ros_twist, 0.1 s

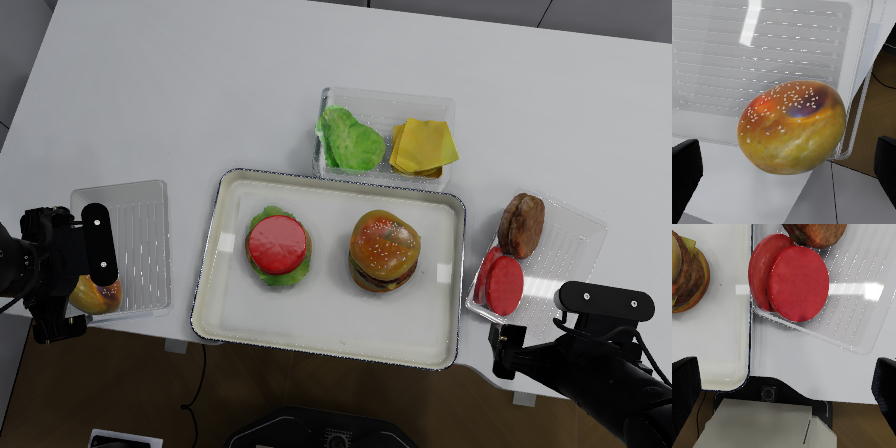R 230 -197 163, 39 15 -91, 3 -99 -15, 99. L 229 358 120, 13 9 -99, -92 -36 -16, 99. Camera 142 17 755, 30 5 -95, 15 -99 0

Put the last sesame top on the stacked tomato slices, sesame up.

right_twist: {linear: {x: 0.000, y: 0.000, z: 0.000}, angular: {x: 0.00, y: 0.00, z: 0.00}}
right_gripper: {position: 0.100}
left_twist: {linear: {x: -0.002, y: 0.004, z: -0.119}, angular: {x: 0.00, y: 0.00, z: 0.00}}
left_gripper: {position: 0.100}
